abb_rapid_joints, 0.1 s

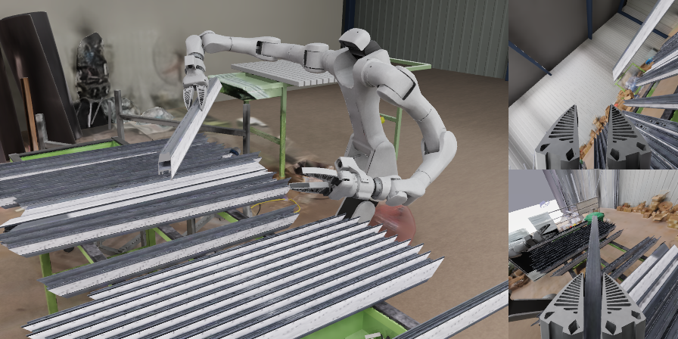R joints 24 -81 -85 -85 54 -31 78, 542 -279 481, 22 75 -62, 90 -40 -17, 42. L joints 119 0 -34 -120 25 -41 0, 396 390 403, 97 -3 23, 16 -63 -76, 76. Camera 1019 1682 955, -33 -88 -34, -94 35 0
T_ROB_R: MoveAbsJ [23.5,-80.9,-84.9,-85.2,54.2,-31.3,78.4], vmax, fine, tool0;
T_ROB_R: g_MoveTo 41.6;
T_ROB_L: MoveAbsJ [119.1,0.0,-33.9,-119.7,25.4,-40.7,-0.3], vmax, fine, tool0;
T_ROB_L: g_MoveTo 76.4;

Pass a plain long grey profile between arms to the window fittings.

T_ROB_R: MoveAbsJ [47.4,-81.0,-106.1,-92.7,61.6,-35.3,78.4], vmax, fine, tool0;
T_ROB_R: g_MoveTo 0.0;
T_ROB_L: MoveAbsJ [116.6,-2.4,-33.3,-118.0,38.0,-51.0,8.0], vmax, fine, tool0;
T_ROB_L: g_MoveTo 77.7;
